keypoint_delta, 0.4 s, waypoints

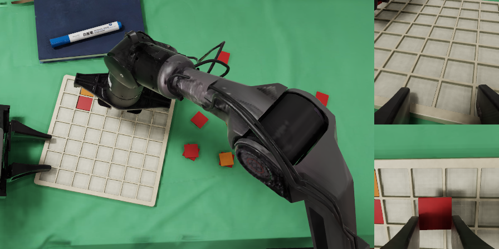R -29 824 308, -11 99 6, 98 11 -19, 24. L -161 849 219, 93 35 7, 8 -1 -100, 50. Camera 865, 11 94 31, 99 -11 0

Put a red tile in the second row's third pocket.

R448509489501500492487500494 L493514501489525495488526503
